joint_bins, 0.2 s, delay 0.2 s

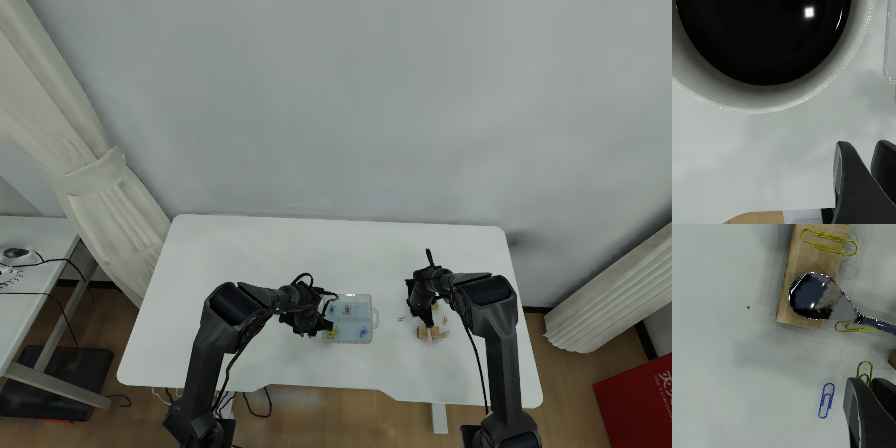R joints 16 134 -69 -2 30 90, 353 -200 53, -1 0 -100, -94 -34 1, 7. L joints -34 125 -62 5 34 -33, 274 115 79, -4 3 -100, -13 -99 -2, 15. Camera -84 10 1135, 57 3 -82, 4 -100 -1

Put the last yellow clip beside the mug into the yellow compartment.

128 128 127 128 129 128 0 165 129 122 126 132 197 91
